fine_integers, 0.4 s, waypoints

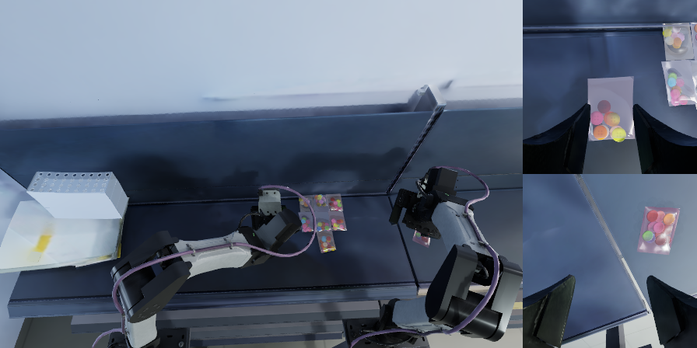R 271 -434 82, 37 -19 -91, -46 -89 0, 81. L 307 -30 71, 80 -12 -58, -8 -99 10, 47. Camera -89 15 914, 57 -2 -82, -5 -100 -1
27128,-43432,8183,28876,-7064,6237,8107,30731,-2989,7118,26864,-309,13666,4728

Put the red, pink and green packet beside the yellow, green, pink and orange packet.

27143,-51092,5732,28439,-8214,6181,8130,24398,-10155,7650,26767,841,13350,3407
